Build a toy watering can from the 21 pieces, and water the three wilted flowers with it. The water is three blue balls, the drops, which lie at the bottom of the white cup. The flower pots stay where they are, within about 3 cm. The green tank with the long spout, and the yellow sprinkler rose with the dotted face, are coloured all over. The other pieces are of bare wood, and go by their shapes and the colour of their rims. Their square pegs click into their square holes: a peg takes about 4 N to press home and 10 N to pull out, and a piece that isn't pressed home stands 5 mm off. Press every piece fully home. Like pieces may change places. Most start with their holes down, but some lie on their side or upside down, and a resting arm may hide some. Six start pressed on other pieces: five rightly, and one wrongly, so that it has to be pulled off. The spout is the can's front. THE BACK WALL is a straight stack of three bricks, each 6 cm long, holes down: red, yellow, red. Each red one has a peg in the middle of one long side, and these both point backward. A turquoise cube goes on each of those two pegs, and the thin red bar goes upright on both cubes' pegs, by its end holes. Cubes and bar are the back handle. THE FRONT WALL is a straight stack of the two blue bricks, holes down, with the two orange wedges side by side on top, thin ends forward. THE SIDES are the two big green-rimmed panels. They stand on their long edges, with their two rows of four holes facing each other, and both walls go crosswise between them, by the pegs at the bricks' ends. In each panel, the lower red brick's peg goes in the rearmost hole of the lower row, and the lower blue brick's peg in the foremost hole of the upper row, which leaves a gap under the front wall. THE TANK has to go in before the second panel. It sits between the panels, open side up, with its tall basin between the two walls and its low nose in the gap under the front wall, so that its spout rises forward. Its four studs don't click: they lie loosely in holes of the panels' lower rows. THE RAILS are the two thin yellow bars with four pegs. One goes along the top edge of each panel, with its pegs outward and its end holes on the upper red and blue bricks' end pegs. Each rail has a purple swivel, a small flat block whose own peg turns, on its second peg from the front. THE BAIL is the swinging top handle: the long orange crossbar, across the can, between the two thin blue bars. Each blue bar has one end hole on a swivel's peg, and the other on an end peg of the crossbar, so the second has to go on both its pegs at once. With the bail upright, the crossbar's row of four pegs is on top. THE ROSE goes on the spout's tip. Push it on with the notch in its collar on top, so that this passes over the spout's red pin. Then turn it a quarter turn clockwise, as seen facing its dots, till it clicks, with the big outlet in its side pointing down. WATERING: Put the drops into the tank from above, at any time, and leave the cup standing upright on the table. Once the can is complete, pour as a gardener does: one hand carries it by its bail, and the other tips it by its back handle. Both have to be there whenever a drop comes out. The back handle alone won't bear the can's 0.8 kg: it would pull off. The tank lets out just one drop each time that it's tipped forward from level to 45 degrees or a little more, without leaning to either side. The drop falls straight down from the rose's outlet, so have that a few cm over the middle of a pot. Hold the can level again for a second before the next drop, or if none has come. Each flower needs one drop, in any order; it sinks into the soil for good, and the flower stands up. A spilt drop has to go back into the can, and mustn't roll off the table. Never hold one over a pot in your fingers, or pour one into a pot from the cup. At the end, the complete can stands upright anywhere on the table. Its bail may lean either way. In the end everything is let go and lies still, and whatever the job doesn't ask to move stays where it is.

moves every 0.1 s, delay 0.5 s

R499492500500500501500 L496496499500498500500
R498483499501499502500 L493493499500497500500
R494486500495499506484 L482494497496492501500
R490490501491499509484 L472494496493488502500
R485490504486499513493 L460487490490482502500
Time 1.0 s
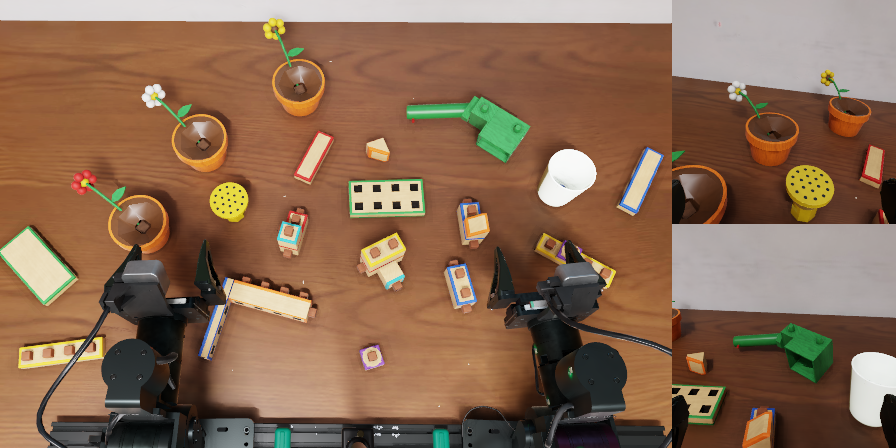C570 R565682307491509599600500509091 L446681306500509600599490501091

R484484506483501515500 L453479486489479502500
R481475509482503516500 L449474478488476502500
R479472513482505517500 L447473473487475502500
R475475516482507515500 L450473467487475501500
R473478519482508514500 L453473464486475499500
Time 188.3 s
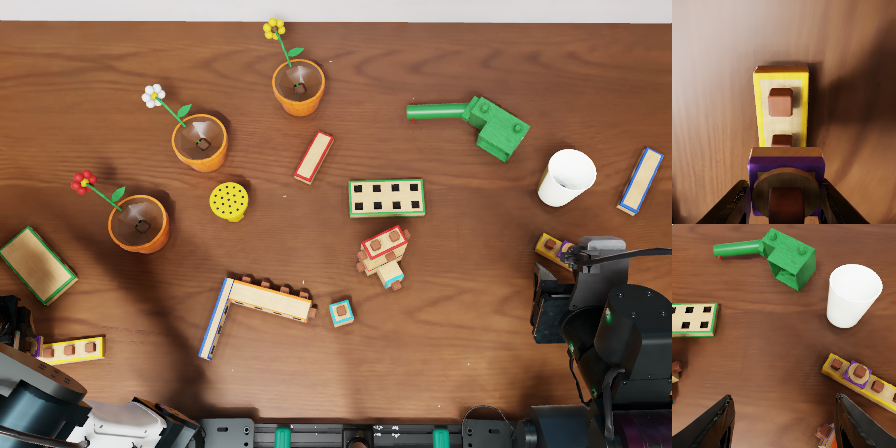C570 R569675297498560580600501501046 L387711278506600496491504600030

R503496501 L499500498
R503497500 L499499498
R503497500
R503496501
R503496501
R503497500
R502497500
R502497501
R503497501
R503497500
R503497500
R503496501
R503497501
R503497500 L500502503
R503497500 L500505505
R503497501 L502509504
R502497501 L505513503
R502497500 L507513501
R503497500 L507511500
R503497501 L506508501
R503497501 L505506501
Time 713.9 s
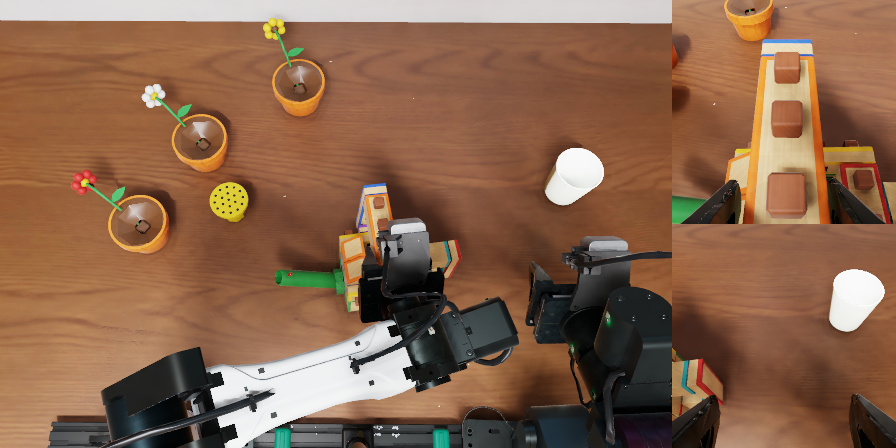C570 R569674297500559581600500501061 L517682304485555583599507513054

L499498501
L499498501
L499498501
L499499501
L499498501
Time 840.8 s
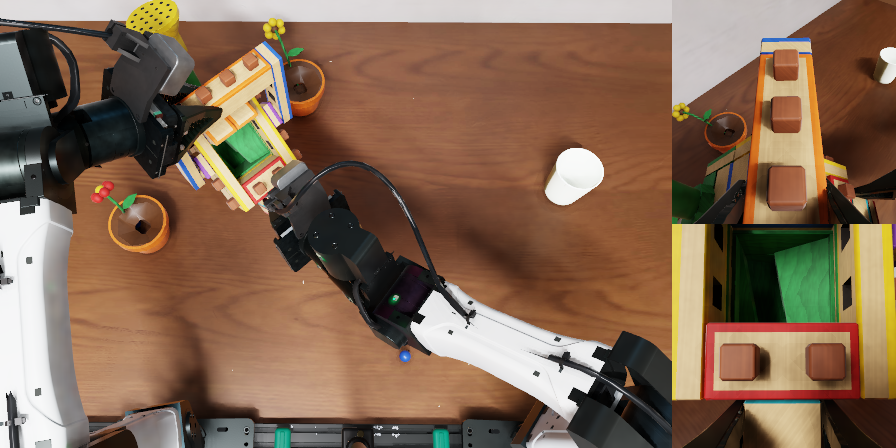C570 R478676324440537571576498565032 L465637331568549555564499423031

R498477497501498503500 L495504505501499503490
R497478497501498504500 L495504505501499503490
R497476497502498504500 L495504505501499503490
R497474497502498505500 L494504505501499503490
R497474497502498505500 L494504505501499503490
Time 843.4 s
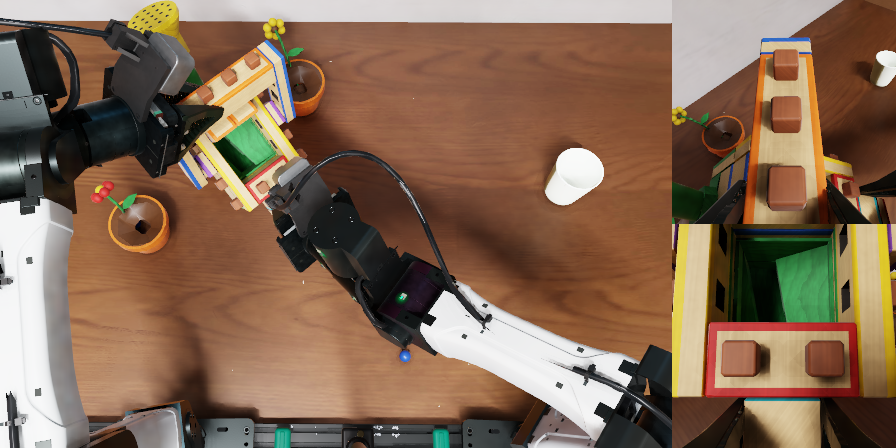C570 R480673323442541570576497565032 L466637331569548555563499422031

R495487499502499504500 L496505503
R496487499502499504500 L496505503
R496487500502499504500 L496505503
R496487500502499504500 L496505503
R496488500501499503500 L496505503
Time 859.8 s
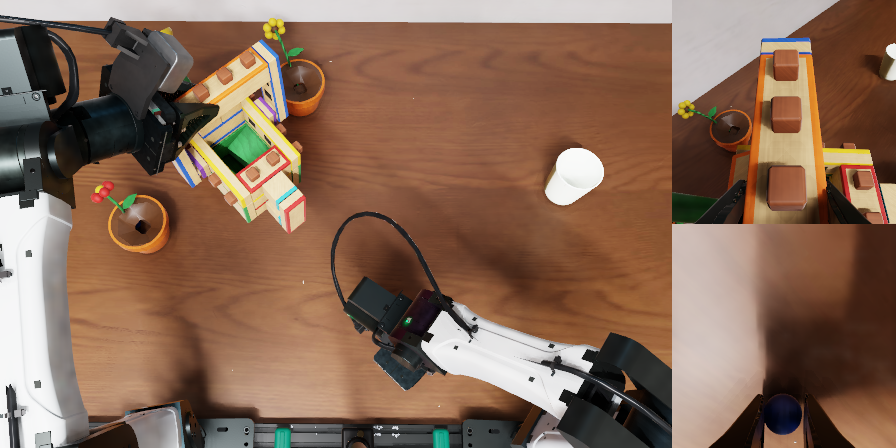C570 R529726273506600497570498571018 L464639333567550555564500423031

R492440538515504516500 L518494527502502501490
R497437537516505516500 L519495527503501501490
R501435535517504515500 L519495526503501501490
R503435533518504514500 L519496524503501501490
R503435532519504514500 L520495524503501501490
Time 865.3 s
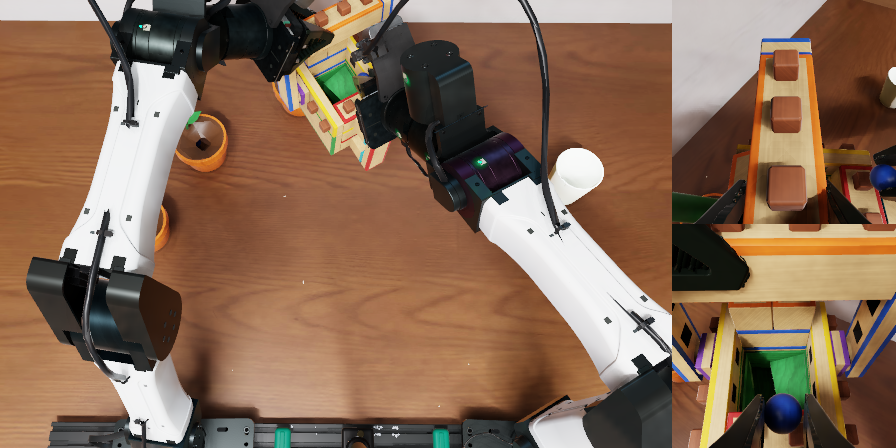C570 R507657355457550575587500550018 L496645362575550544550500414031

R493503506
R493502505
R494502505
R494502504
R495501503
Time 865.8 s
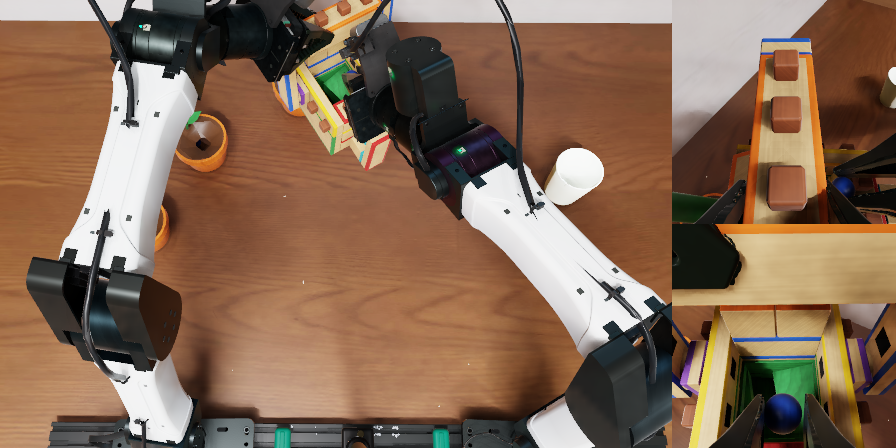C570 R504661359456550574586501551018 L496645362575550544550500414031

R496500502
R496498501
R496497501
R496497500
R497498500
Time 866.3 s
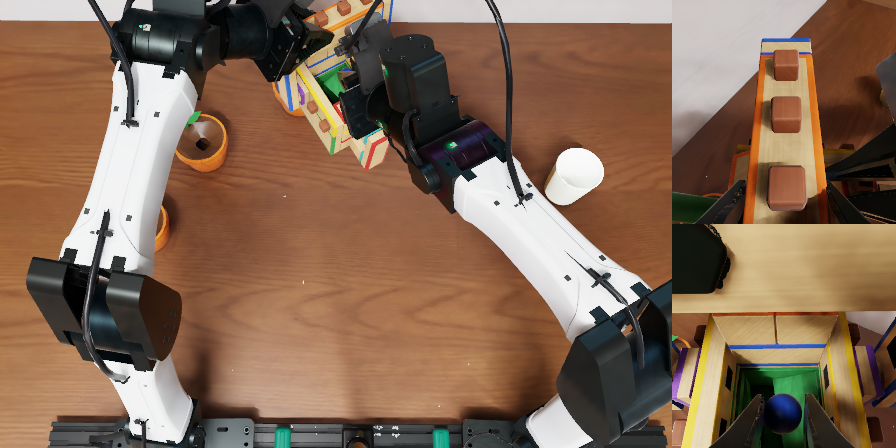C570 R502664362455550574586501551018 L496645362575550544550500414031

R497499500
R497499500
R497499500
R497499500
R497499500
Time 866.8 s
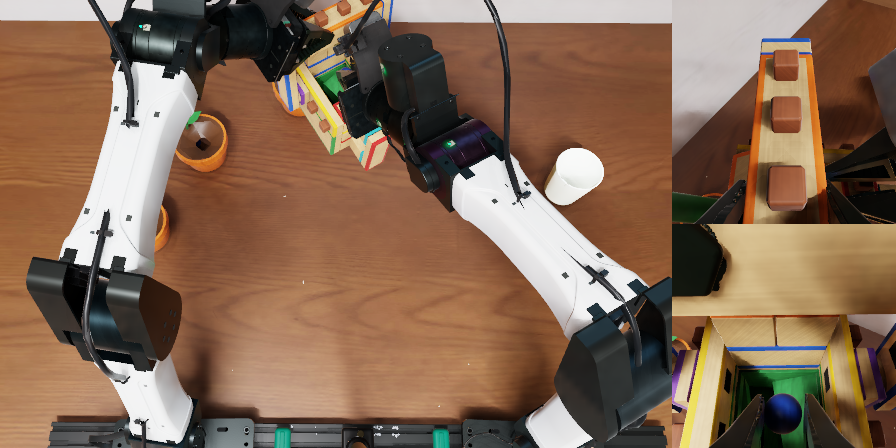C570 R502663362455550574586501551018 L496645362575550544550500414031

R497500499
R498500499
R498500499
R498500499
R498501499
hold
R498500499
R498500499
R498500499
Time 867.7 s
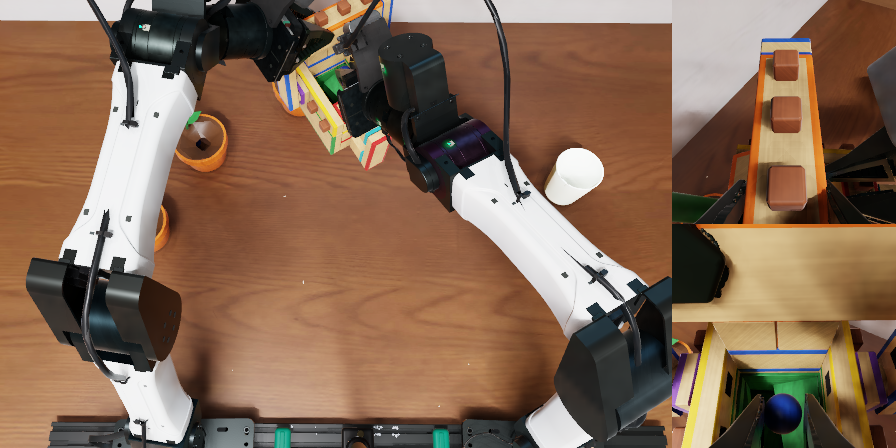C570 R502663362455549574586501552018 L496645362575550544550501414031

R498500499
R498500499
hold
L501502500
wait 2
L500502500
L500502500
R500500500500500500514 L500502500
R500500500500500500512 L500502500
R500500500500500500506 L500502500
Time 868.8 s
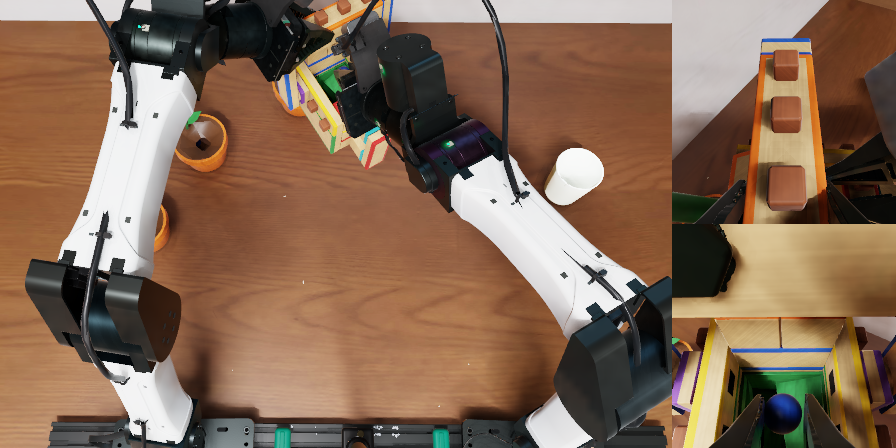C570 R501663362454549574585501552018 L496644362575550544550501414031

hold
hold
hold
hold
hold
hold
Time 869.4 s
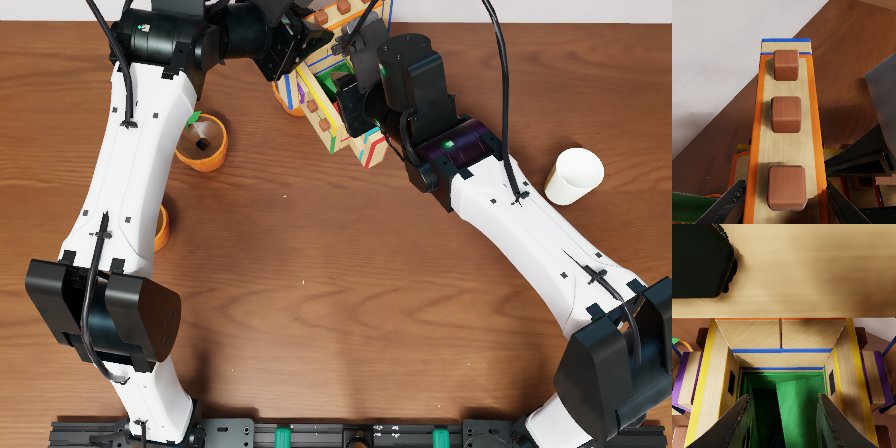C570 R501663362454549574585500552030 L496644362575550544551501414031

hold
R501499498
R502498497
R505495493
R507492489
R511488483
R514483478
R517482473
R519486471
R520497470502500501500
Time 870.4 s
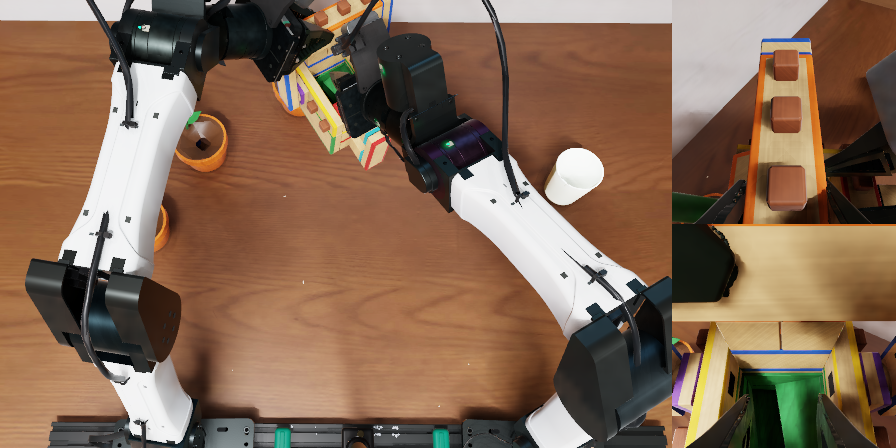C570 R501663362454549574585501552030 L496645362575550544551501414031

R521505470
R521512471503500501500
R521514472504501502500
R522516471503501502500
R522518471503501502500
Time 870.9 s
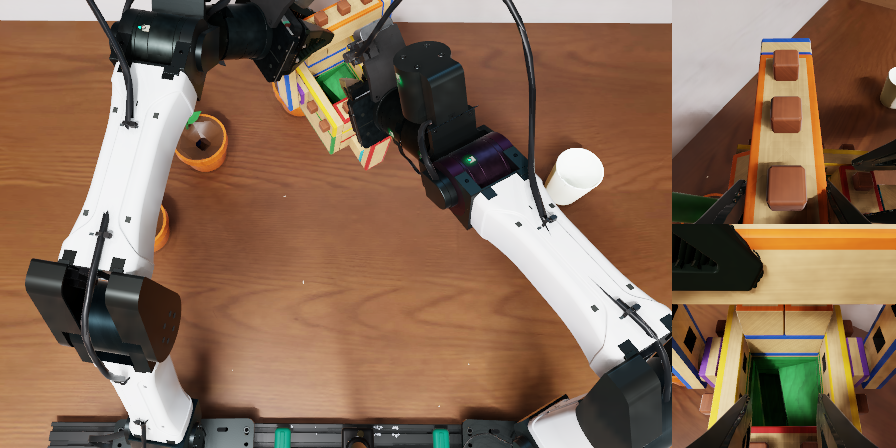C570 R505658355454548575585500553030 L496645362575550544551501414031

R520516474503501502540
R519515476502501501540
R515512482501501500523
R512509487501501500505
R510506492
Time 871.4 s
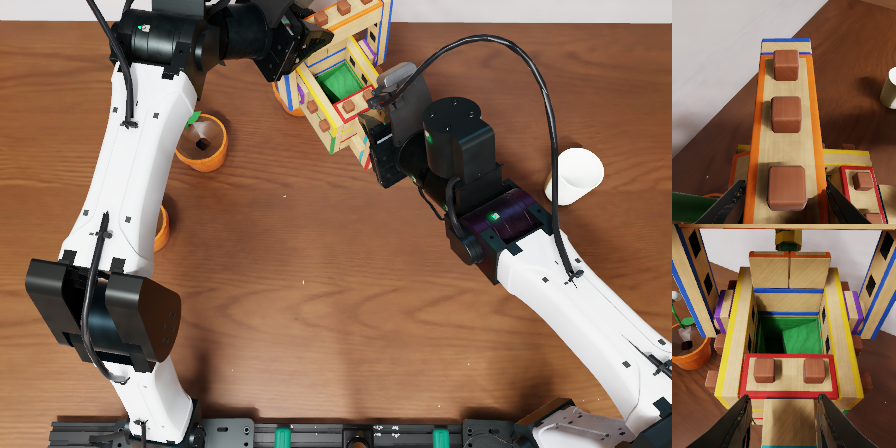C570 R510661345452542577585500553030 L496645362575550544551501414031

R509506494
R508504495
R508504495
R508504495
R508504495
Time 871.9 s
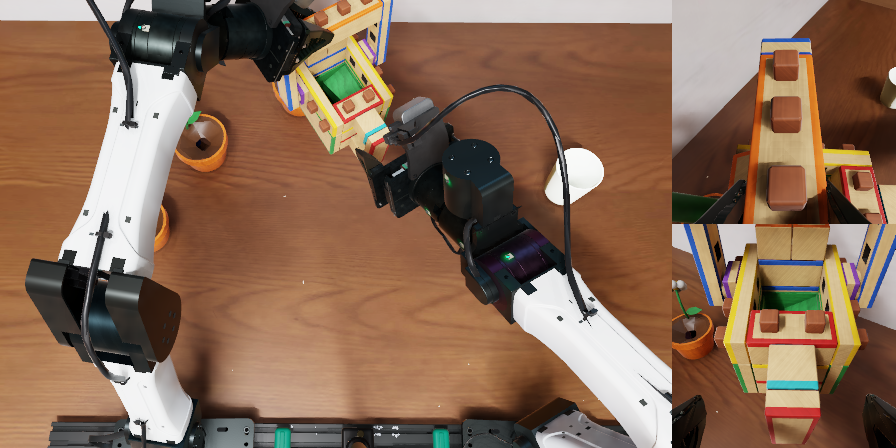C570 R514665338451538578584499554074 L496645362575550544551501414031

R508504495
R508503495
R507502497
R505502499
R504503500
R504503500
R504502500
R504502500
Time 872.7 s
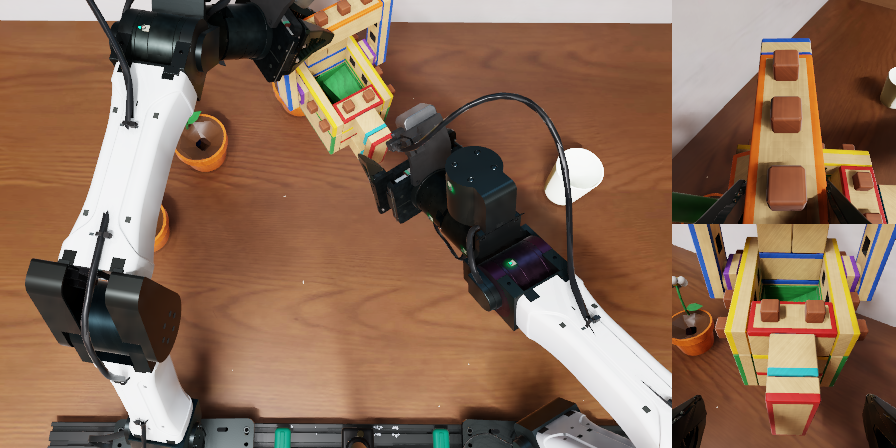C570 R515665337451538578584499554074 L496645362575550544551501414031

R504502500
R504502500
R504502500
R504502500
R503502499
R501501499
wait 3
R500502501
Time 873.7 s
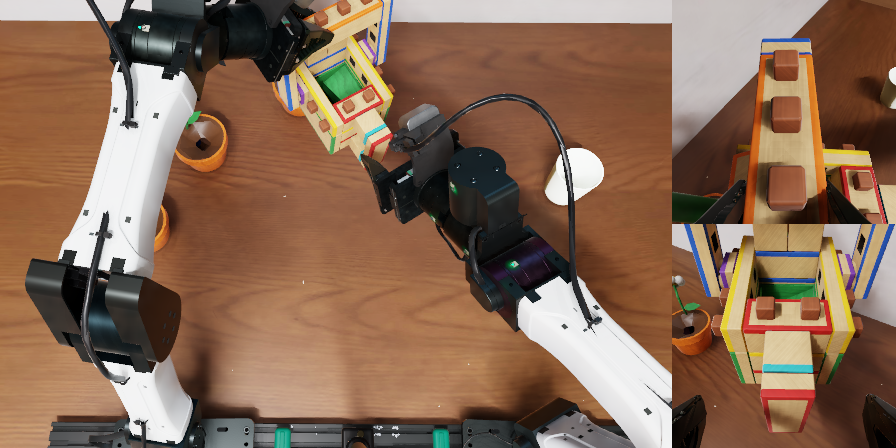C570 R516666337451538578585499553074 L496645362575550544551501414031

R499503503
R497508506
R495513510
R493520514498500500500
R492525516497500499500
R491523517497500499500
R490519517
R490514516
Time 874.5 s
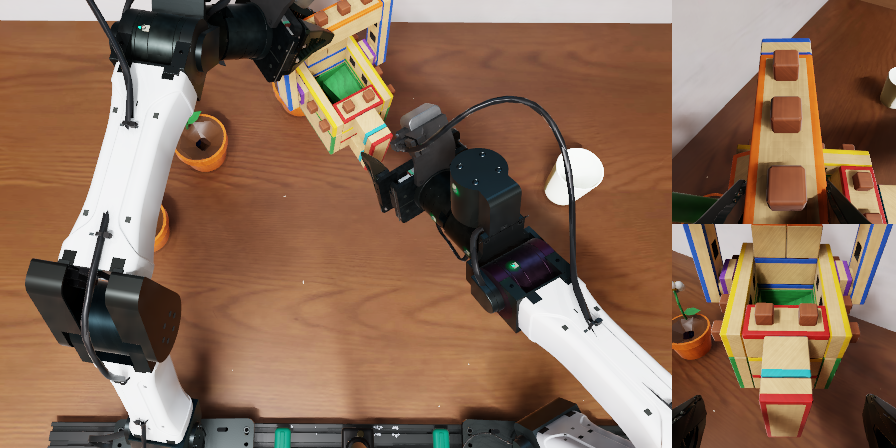C570 R515665338451535580585499553074 L496645362575550544551501414031

R490507516
R490499515
R491496514
R492496511
R493496510
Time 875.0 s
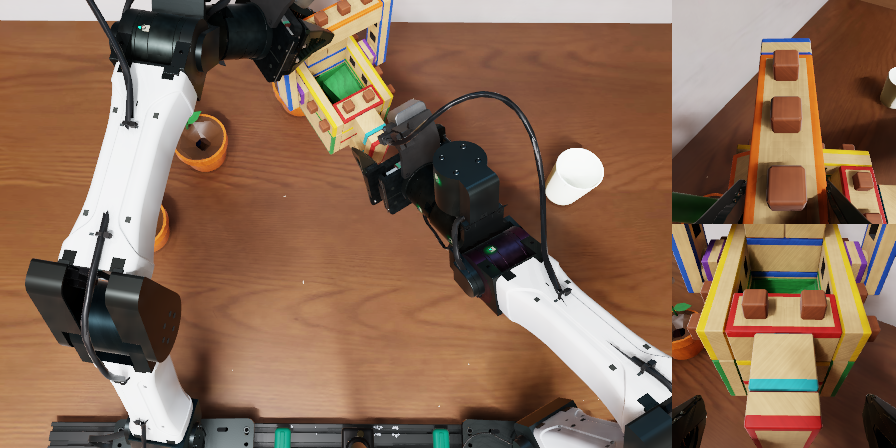C570 R513673343451538579585499553074 L496645362575550544551501414031

R494496508
R494495507
R495495507
R495495507
R495495507
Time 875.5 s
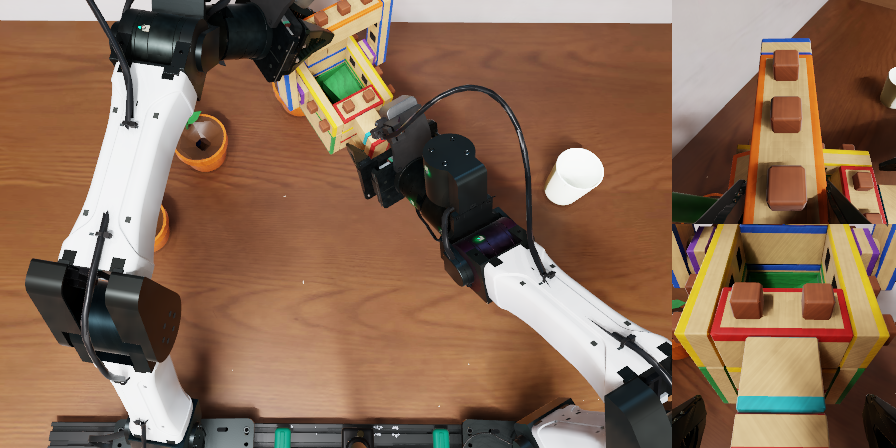C570 R511675346451539578585500553074 L496645362575550544551501414031

R495495507
R495495507
R496497505
R497499503
R498500501
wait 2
R499499501500501500495
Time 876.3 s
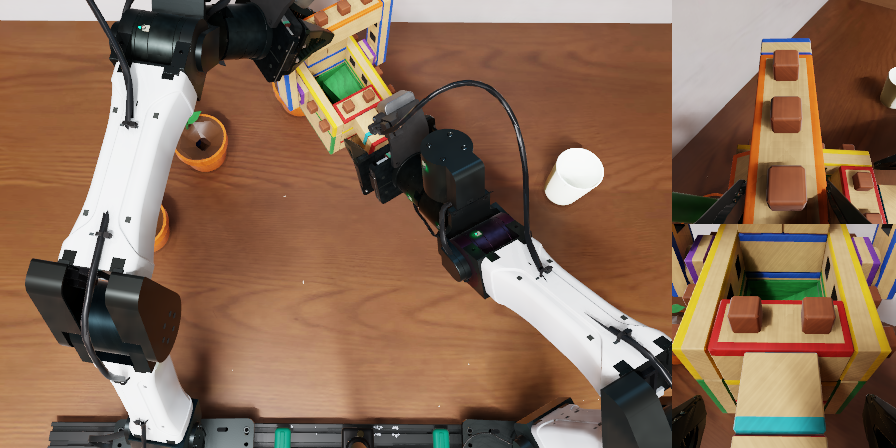C570 R510674347451538579585500553074 L496645362575550544551501414031

R499499501500501500495
R500499501500501500495
R499500500500500500495
R499501500500500500495
R499501500499500500495
R500501500499500500495
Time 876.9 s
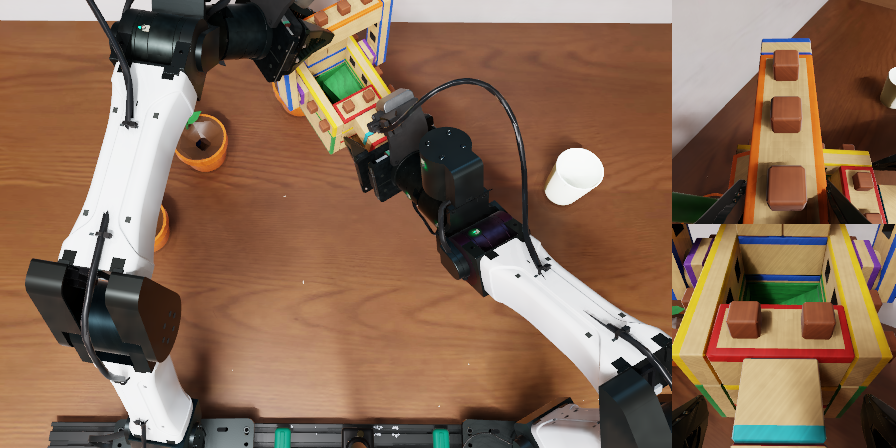C570 R510674348451538579585500553070 L496645362575550544551501414031

R500501500499500500495
R500502500499501500495
R500501500500501500495
R500502500499501500495
R500502500499500500495
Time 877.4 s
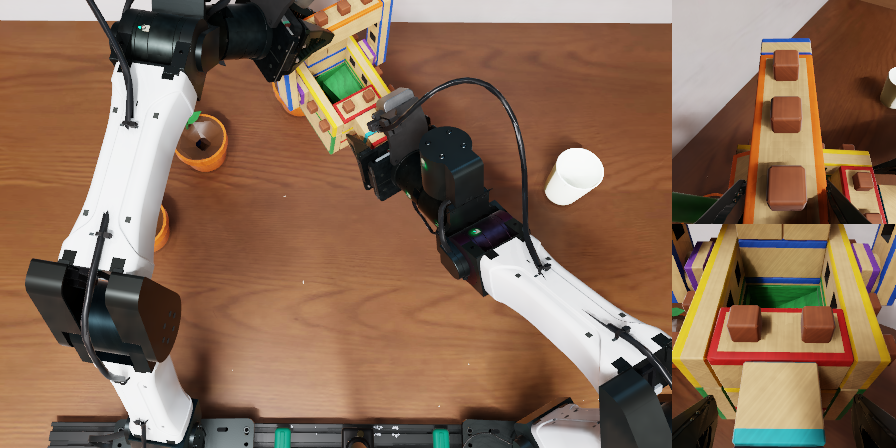C570 R510674348451537579585499553061 L496645362575550544551501414031

R500502500499500500495
R500502500499500500495
R499502500499500500495
R499502500499501500495
R500501500499501500495
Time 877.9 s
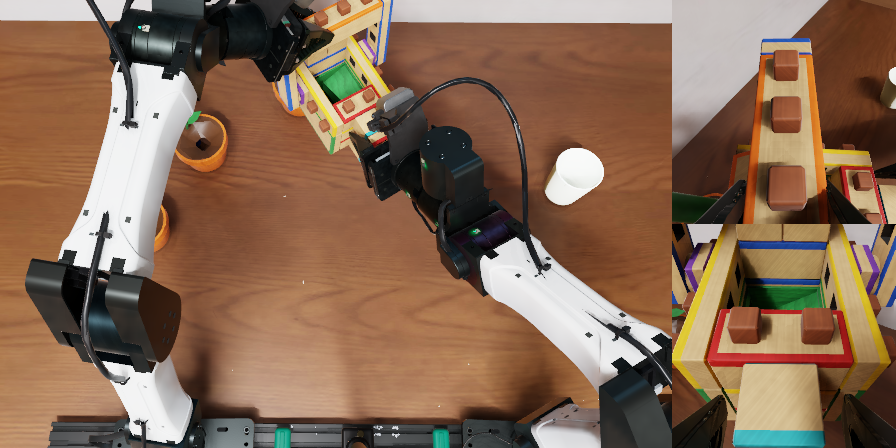C570 R510673348451537579585499553053 L496645362575550544551501414031

R500501500500501500495
R500501500500500500495
R500501500499500500495
hold
hold
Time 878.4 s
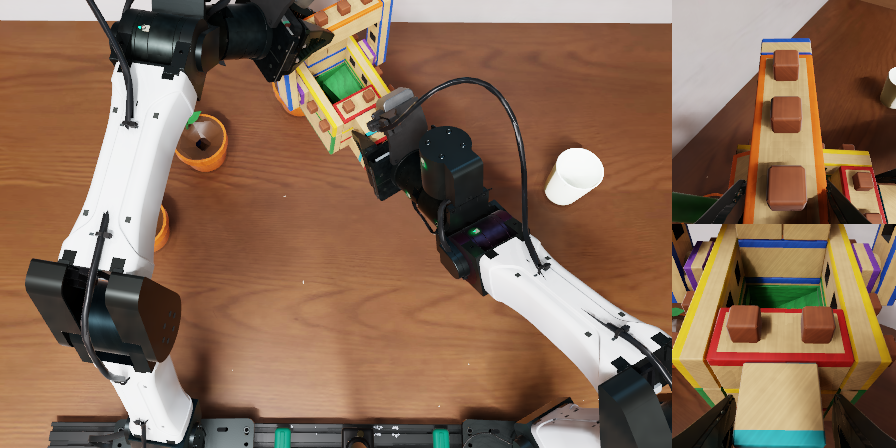C570 R510674348451537579585499553043 L496645362575550544551501414031

hold
hold
R500501500500501500495
R500501500500501500495
R500501500500500500495
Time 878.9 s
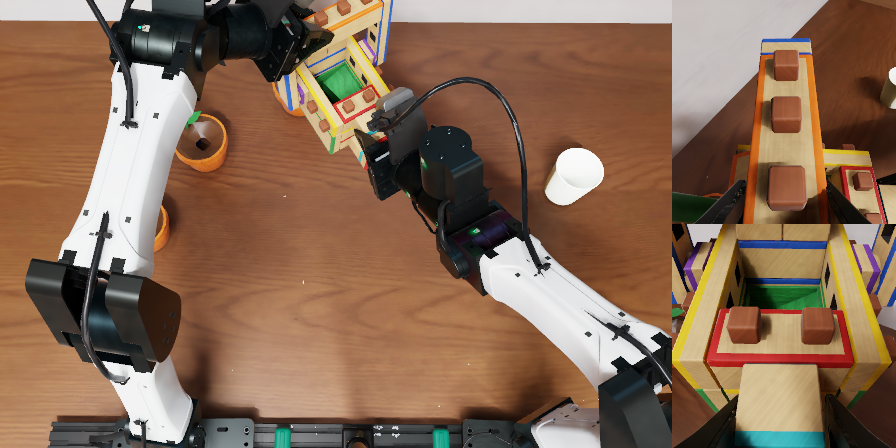C570 R510674348451537579585499553036 L496645362575550544551501414031

R501501500500501500495
R501501500500501500495
R501501500500501500495
R501501500500501500509
hold
hold
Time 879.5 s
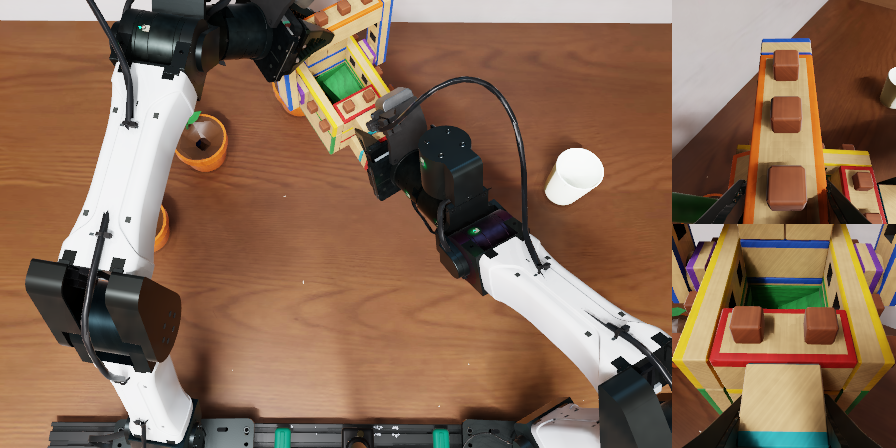C570 R510674348451538578585500553032 L496645362575550544551501414031

hold
hold
hold
R501500500
R501498500
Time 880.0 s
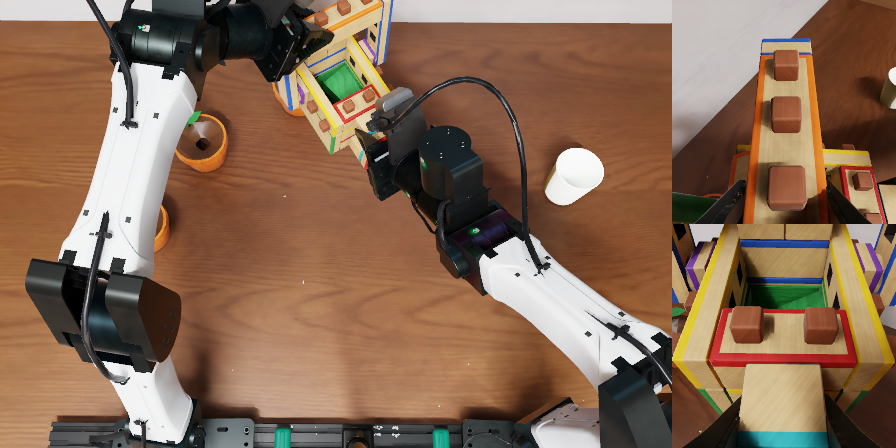C570 R510674348451538579585500553032 L496645362575550544551501414031

R501496500
R501493500
R501490500
R501487500
R501487499
R501485499
R501483499
R501482499
R501481499
R501481499503500502500
R501481499503500502500
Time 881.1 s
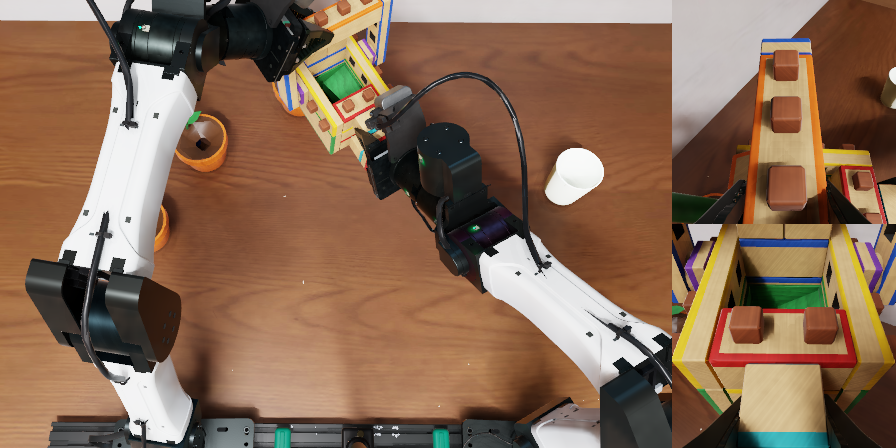C570 R510674348451539578585500553032 L496645362574550544551501414031

R501481499503500502500
R501481499503500502500
R501482500503500502500
R501482500503500502500
R501482499503500502500
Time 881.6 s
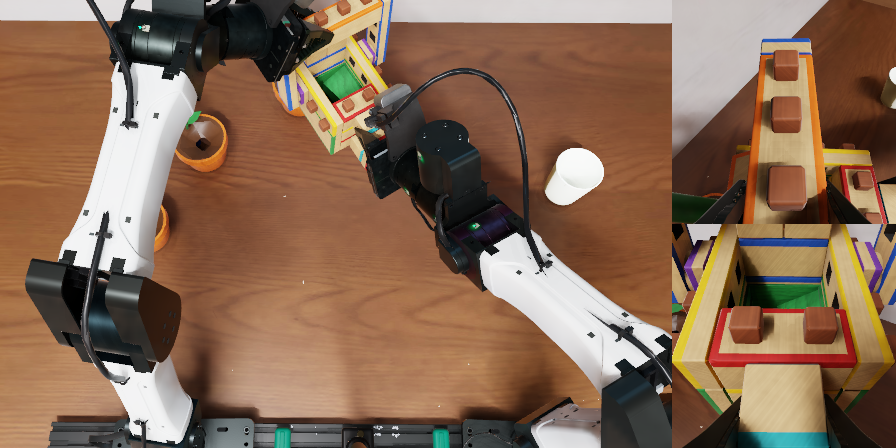C570 R510673348452541578585500553032 L496645362574550544551501414031

R501482499503500502500
R501482499503500502500
R501482499504500502500
R501482499504500502500
R501482499503500502500
R501482499503500502500
R501482499504500502500
R501482499504500502500
R501482499503500502500
R501482499503500502500
R501482499504500502500
R501482499504500502500
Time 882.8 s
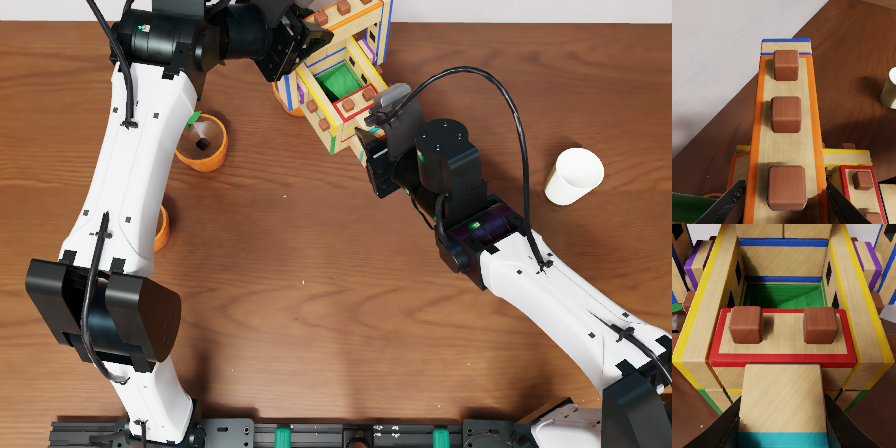C570 R510673348452541577585500553032 L496645362574550544551501414031

R501482499503500502500
R501482499503500502500
R501482499504500502500
R501482499504500502500
R501482499504500502500
R501482499503500502500
R501482499504500502500
R501482499504500502500
R501482499504500502500
R501482499503500502500
R501482499503500502500
R501482499504500502500
R501482499504500502500
R501482499504500502500
R501481499504500502500
R501481499504500502500
R501478499504500502500
R501476500504500502500
R500471500504500502500
R500468500504500503500
R500464501505500503500
R499460502506500503500
R498456504506500504500
R497453505507500504500
R497456504508499505500
R497457505508499505500
R497459504508499505500 L501501499
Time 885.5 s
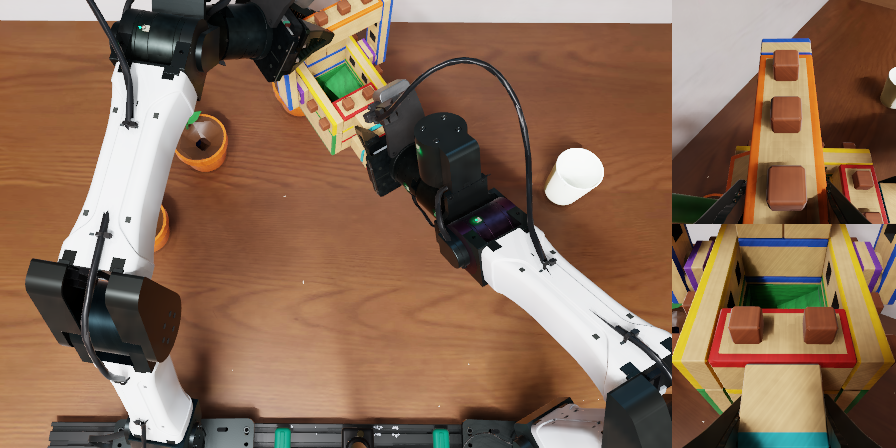C570 R510672348453545576585500552032 L496644362575550544551501414031

R497459505508499505500 L501501498
R497460505507499505500 L502501498
R497461505507500504500 L502501498
R497464505507500504500 L502501498
R497467505507500504500 L503501498
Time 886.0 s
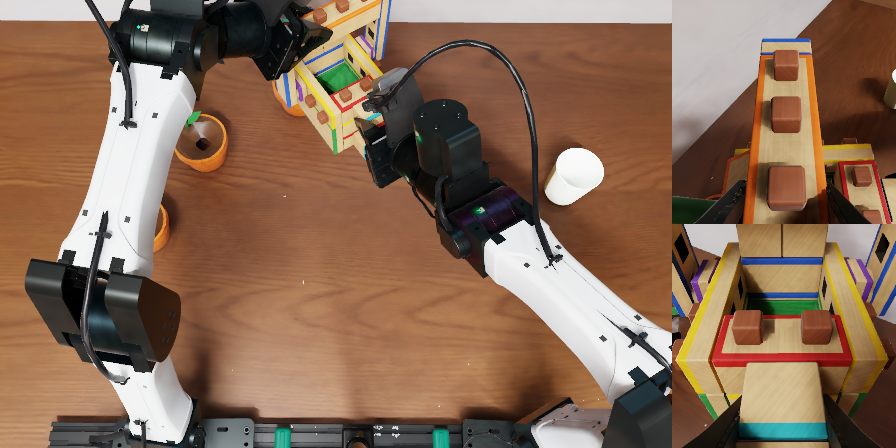C570 R509668349453545576585500552032 L495644363574550545551502414031

R497469505506500504500 L503501497
R498472505506500503500 L503501497
R498474504505500503500 L503501497
R499477504505500503500 L503500497
R499479503505500503500 L503501497
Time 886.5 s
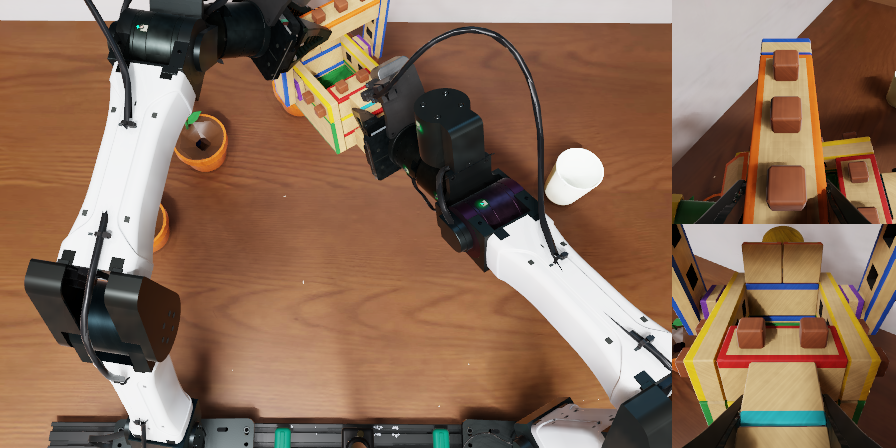C570 R509663349453544577585500553032 L495644363574550546551503414031

R499481503504500503500 L503500497
R499482503504500502500 L503501497
R499481503504500503500 L503501497
R499481503504500503500 L503500497
R499481503504500502500 L503501497
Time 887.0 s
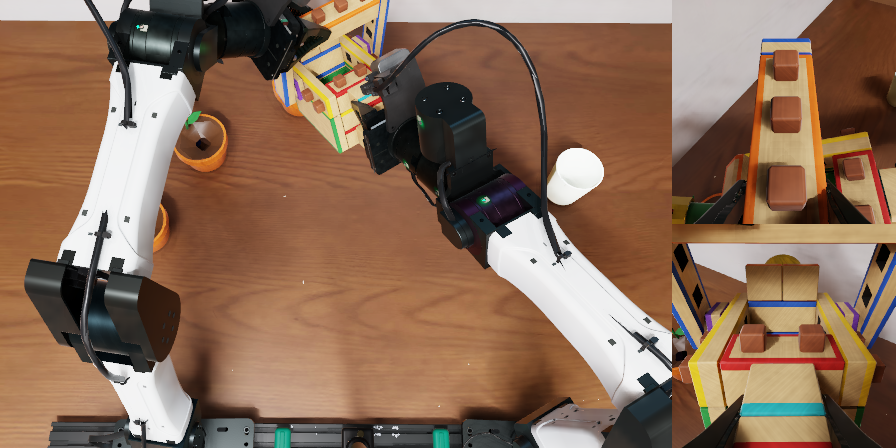C570 R508661350452542577585500553032 L495644363574550546551503414031

R499482503504500502500 L503501497
R499482503504500502500 L503501497
R499483502504500502500 L503501497
R499483502504500502500 L503500497
R499483502504500502500 L503501498
R499483502504500502500 L503500498
R499483502504500502500 L503500498
R499484502504500502500 L503500498
R500486502503500502500 L503500498
R500489501503500502500 L503501498
R500491501 L503500498
R501493500 L502500498
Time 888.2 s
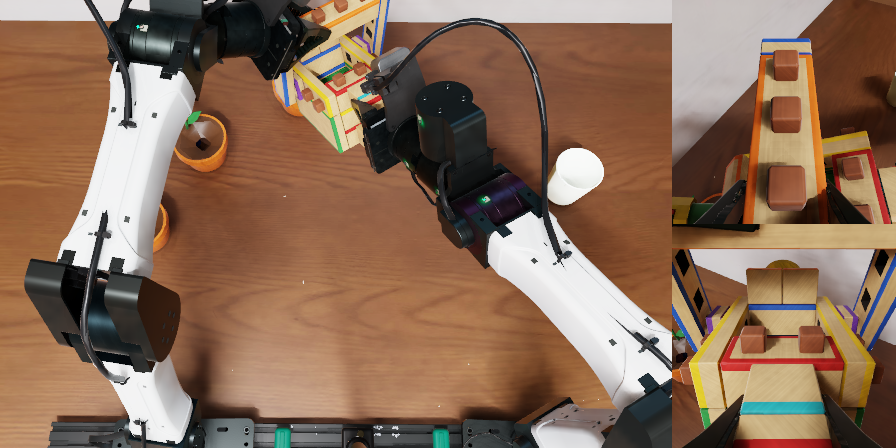C570 R508660350452541577585500553032 L495644363574550546551503414031

R501494500 L502500498
R501495500 L502500498
R501495500 L503500498
R501495500 L503500498
R501495500 L502500498
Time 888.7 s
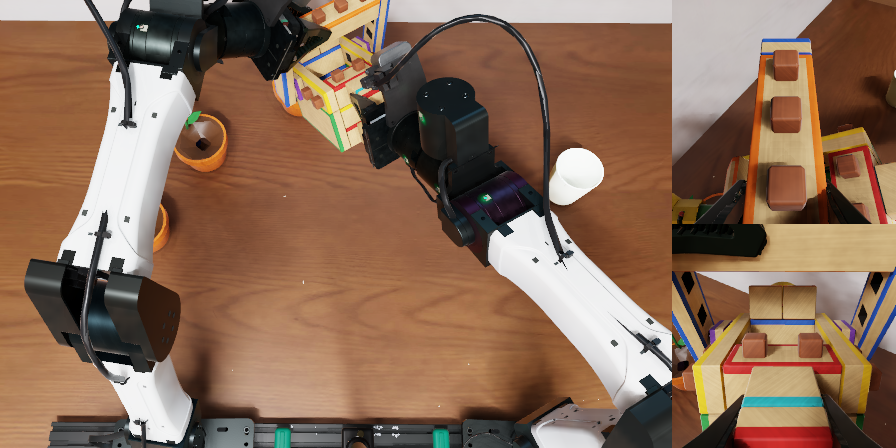C570 R508657351452539578585500553032 L495644363574550545551503414031

R501496500 L502500498
R501496499 L502500498
R501496499 L502500498
R501497499 L502500499
R501496499 L502500498
R501496500 L503500498
R501495500 L503500498
R500493501 L502500498
R500491503 L502500498
R498489504 L502500499
R498489505 L502500499
R498491506
R498494506
R497497506
R497500505
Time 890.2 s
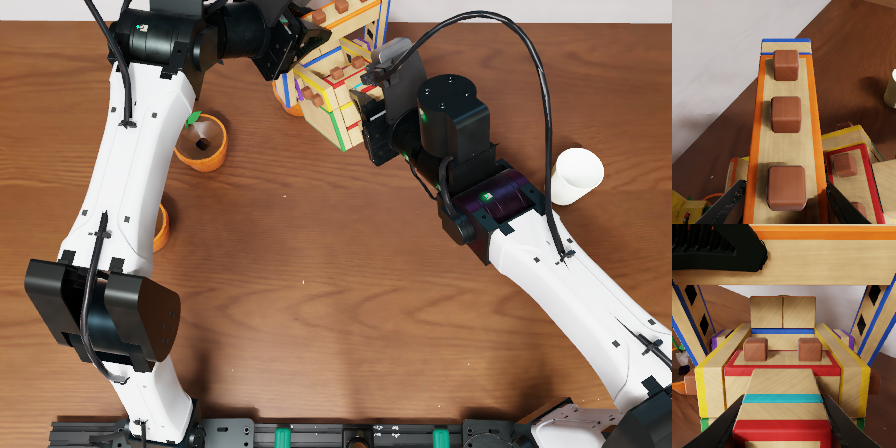C570 R507655351451538579585500553032 L495644363574550545551502414031

R498501504
R499502504
R499504503
R499505502
R500506502
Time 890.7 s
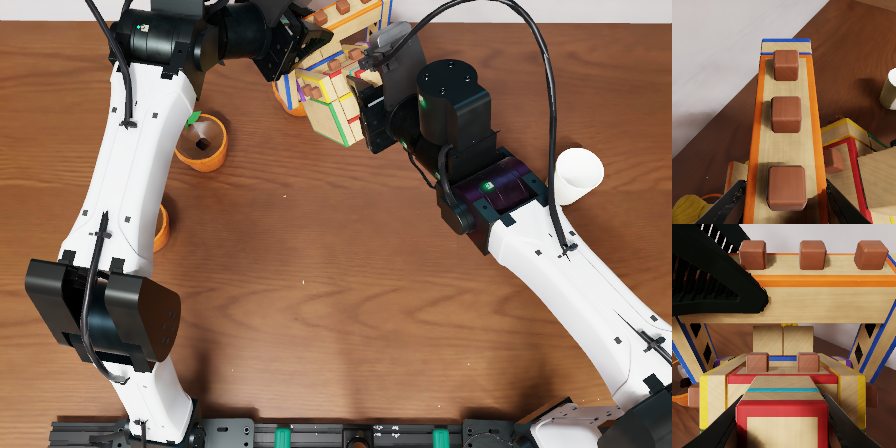C570 R506650353451536579585500552032 L496644362575550544551500414031

R500506501
R500506501
R500507501
R500507501
R500507501
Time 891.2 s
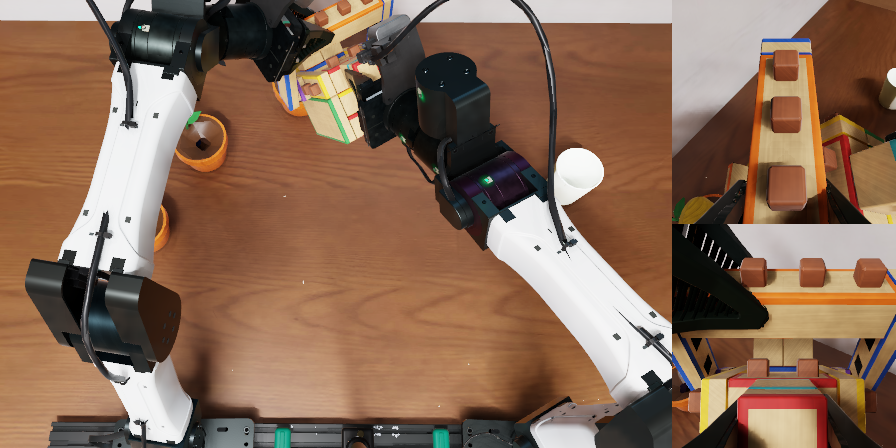C570 R506649354451536580585500552032 L496644362575550544550500414031

R500507501
R500507501
R500506501
R499506501
R499506500
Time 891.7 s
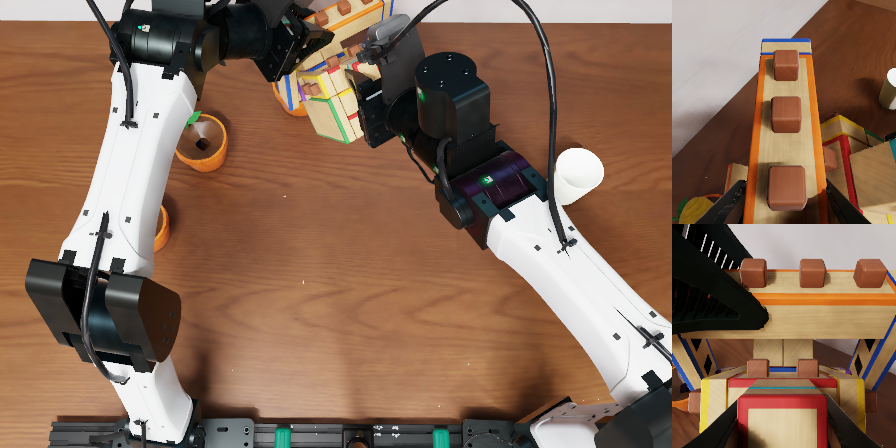C570 R506649354451536580585500552032 L496644362575550544550500414031

R499506500
R500506500
R500506500
R500506500
R500506500
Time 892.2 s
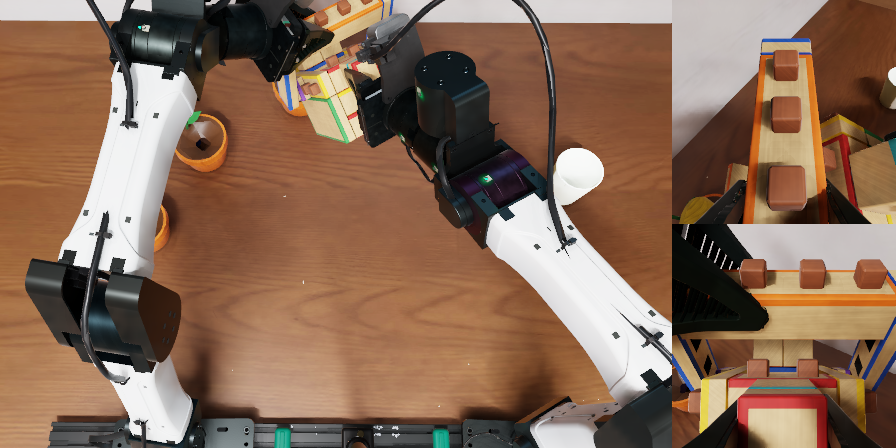C570 R506649354451536579585500552032 L496645362575550544550501414031

R500506500
R499506500
R499506500
R499505499
R500505499
